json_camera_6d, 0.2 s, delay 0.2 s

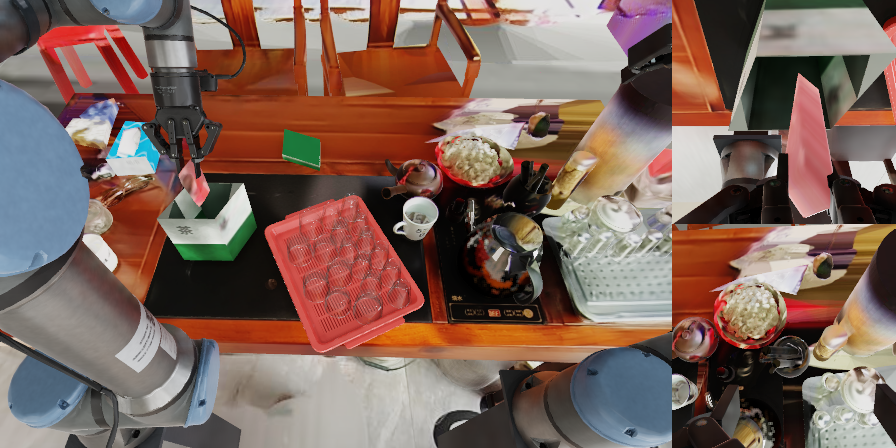R 456 -207 544, 1 11 99, 100 4 -2, 87. L -267 -96 692, -1 92 39, 100 1 -1, 22. Camera 753, -1 -57 -82
{"right": {"position": [0.456, -0.207, 0.544], "rotation": [0.040, -0.994, 0.105, 0.999, 0.038, -0.016], "gripper": 0.087}, "left": {"position": [-0.267, -0.096, 0.692], "rotation": [0.018, -0.389, 0.921, 1.000, 0.012, -0.015], "gripper": 0.022}}

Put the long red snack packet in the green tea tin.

{"right": {"position": [0.456, -0.207, 0.544], "rotation": [0.040, -0.994, 0.105, 0.999, 0.038, -0.016], "gripper": 0.087}, "left": {"position": [-0.265, -0.065, 0.738], "rotation": [0.018, -0.386, 0.922, 1.000, 0.011, -0.015], "gripper": 0.000}}
